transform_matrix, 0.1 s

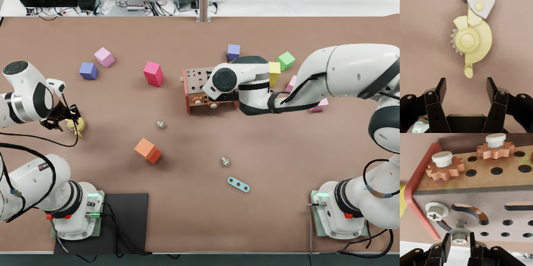R 500 -75 184, 61 -10 -79, 1 99 -11, 31. L 291 582 107, -13 4 -99, 50 -86 -10, 63. Camera -87 27 1040, 35 0 -94, 0 -100 0
right matrix: -0.795 0.010 0.606 0.500 -0.061 0.994 -0.096 -0.075 -0.604 -0.113 -0.789 0.184; gripper: 0.031
left matrix: 0.856 0.501 -0.126 0.291 0.509 -0.860 0.039 0.582 -0.089 -0.098 -0.991 0.107; gripper: 0.063

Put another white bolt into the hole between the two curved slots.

right matrix: -0.782 0.021 0.623 0.499 -0.041 0.996 -0.085 -0.076 -0.622 -0.092 -0.777 0.184; gripper: 0.000
left matrix: 0.856 0.501 -0.125 0.291 0.509 -0.860 0.039 0.582 -0.088 -0.098 -0.991 0.107; gripper: 0.062
